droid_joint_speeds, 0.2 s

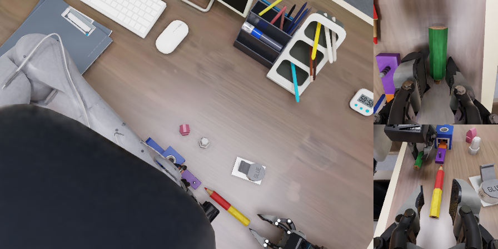R joints -14 -18 -44 -85 -73 -25 -66, 209 -235 103, -1 97 -22, 100 0 -3, 35. L joints 27 -74 21 -106 43 4 -58, 152 -46 12, -4 -26 -96, -99 15 0, 20. Camera 194 -44 967, 15 9 -98, 54 -84 0

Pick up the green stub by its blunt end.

[0.15, 0.02, 0.09, -0.18, -0.26, 0.10, 0.14, 0.62, -0.11, 0.30, -0.11, -0.57, 0.03, 0.28, -0.04, 1.00]
